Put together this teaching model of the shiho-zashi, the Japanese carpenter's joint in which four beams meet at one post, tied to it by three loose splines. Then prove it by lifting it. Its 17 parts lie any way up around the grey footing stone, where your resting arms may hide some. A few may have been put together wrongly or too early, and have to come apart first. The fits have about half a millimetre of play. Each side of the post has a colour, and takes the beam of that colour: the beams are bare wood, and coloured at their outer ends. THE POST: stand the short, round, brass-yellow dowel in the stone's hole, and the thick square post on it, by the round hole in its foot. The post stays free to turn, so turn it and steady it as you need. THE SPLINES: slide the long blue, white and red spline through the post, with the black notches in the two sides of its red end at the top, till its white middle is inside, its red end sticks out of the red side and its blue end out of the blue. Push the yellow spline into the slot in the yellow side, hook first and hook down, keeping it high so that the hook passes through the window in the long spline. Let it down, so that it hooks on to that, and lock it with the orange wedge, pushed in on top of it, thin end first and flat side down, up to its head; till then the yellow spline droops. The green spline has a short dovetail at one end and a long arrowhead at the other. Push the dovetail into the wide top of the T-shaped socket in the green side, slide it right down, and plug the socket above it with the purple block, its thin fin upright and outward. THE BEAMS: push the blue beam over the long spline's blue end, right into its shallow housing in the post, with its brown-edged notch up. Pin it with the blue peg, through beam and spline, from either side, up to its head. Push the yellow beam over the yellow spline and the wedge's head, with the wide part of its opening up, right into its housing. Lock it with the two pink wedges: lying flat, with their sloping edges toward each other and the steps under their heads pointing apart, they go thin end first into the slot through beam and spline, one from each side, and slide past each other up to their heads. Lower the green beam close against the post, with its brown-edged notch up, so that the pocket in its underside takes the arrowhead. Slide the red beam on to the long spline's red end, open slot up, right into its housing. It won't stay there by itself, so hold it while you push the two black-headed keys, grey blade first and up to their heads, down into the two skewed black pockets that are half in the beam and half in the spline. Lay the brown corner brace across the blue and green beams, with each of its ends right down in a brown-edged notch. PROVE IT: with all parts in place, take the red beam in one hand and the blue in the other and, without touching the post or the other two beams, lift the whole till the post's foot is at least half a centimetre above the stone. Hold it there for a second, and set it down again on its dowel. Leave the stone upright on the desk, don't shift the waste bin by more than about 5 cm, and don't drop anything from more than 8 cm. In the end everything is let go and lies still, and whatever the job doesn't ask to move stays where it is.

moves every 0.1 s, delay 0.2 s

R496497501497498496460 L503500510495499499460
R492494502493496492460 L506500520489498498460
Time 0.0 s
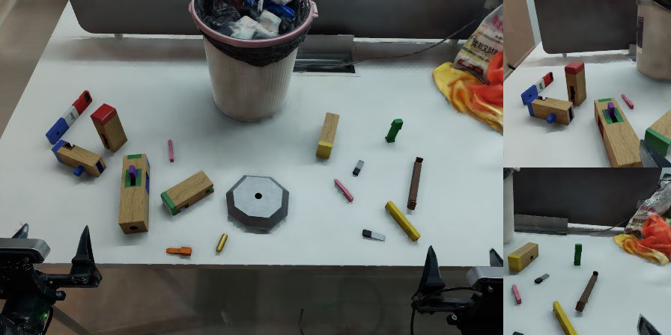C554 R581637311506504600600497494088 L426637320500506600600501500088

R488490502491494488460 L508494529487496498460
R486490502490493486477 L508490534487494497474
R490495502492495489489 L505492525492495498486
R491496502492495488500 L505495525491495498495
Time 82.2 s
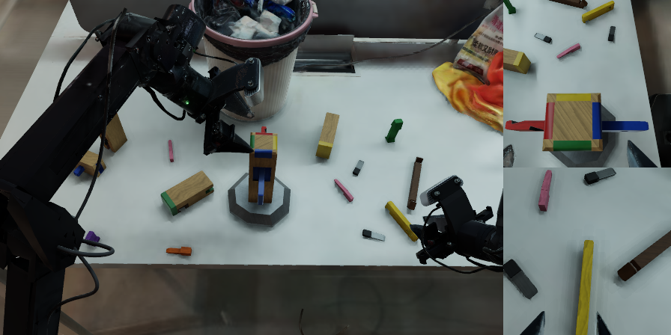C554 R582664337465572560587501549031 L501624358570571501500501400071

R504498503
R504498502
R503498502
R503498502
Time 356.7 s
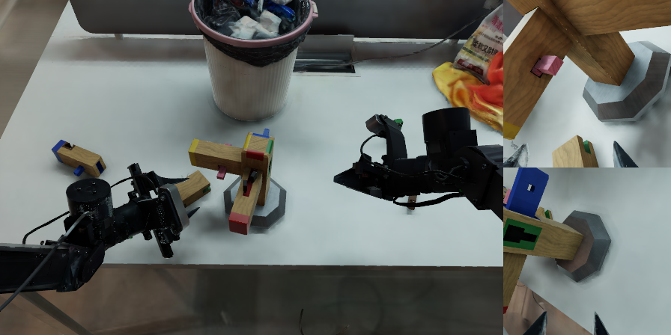C554 R541641345432566534573567516028 L474654347573531561538556427053

R517502495482510507500 L484508509483485494500
R517502496482510508500 L483507510484484494500
R517502496482510508500 L483506510484484494500
R517503496482510508500 L482506509484484494500
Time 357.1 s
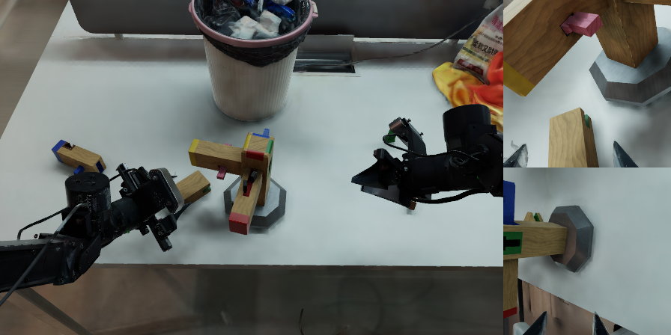C554 R549642344432568529568572490028 L468657350563540566554538425053

R517503495482511508500 L482506509484483494500
R517503495482511508500 L482506509485483494500
R516503496482511508500 L482506509486482494500
R516503496482511508500 L481505510486482494500
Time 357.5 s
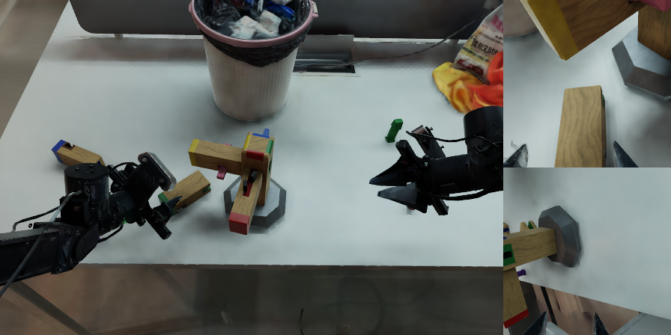C554 R557643343431568525559573465028 L462659354553550569570520432053

R517503495482511508500 L481505510486482495500
R517503495482511509500 L480505511486481495500
R517503496482511509500 L480506510486481495500
R516503496482511509500 L480506510487481495500
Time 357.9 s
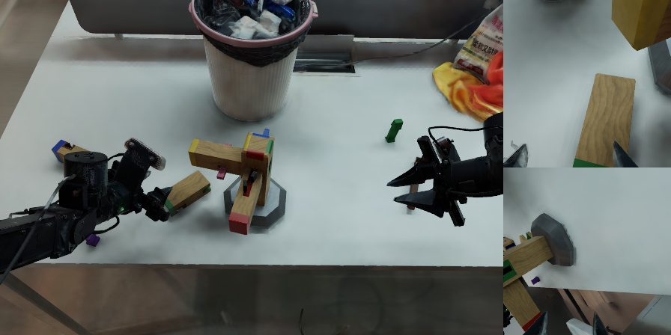C554 R565645343430568522547567443028 L456660358541559570584505447053

R516502495482512509500 L480505510487481495500
R516502495483512509500 L480504511488480495500
R515501496483511509500 L479504511488479496500
R511500496486509508500 L479504511489479496500
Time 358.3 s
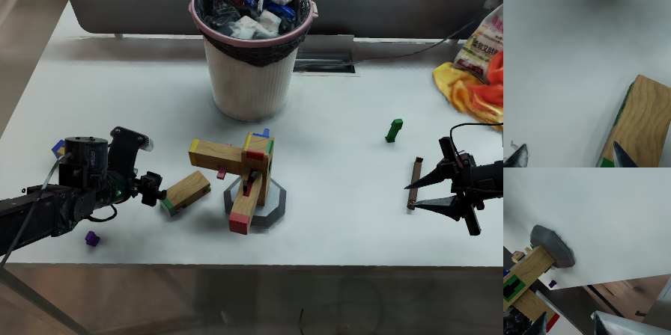C554 R573647342427566519532556424028 L449662362528568567594493467053

R508500496488508507500 L479503510489479496500
R503498497492505505500 L478502511490479497500
R499498499496503504500 L478502511490479497500
R497497499498501503500 L477502511490478498500
